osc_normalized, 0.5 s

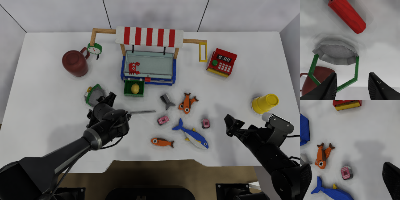R 238 -283 168, 70 8 -71, -27 -89 -37, 90. L 329 198 71, 44 51 -74, -82 56 -11, 38. Camera 127 2 757, 31 -1 -95, -2 -100 0

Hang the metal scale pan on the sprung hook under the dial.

[0.000, 0.000, 0.000, 0.000, 0.000, 0.000, -0.78, 0.002, 0.065, -0.019, 0.122, 0.059, -0.130, 0.25]
